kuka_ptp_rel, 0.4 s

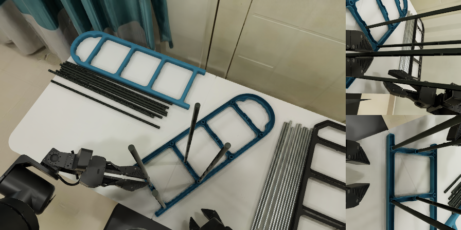R joints -34 -62 95 -140 -55 33 -33, 186 -45 69, 29 50 -81, 86 -50 0, 35. L joints 44 23 16 -120 5 -7 -68, 209 148 146, 29 -87 -41, -95 -31 -1, 9. Camera 150 28 888, 35 16 -92, 42 -91 0

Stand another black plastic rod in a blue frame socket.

R: GRIP(34.8)
L: PTP_REL {A1 -0.62, A2 -0.13, A3 -0.66, A4 1.70, A5 -0.48, A6 -1.21, A7 0.13}
L: GRIP(0.0)
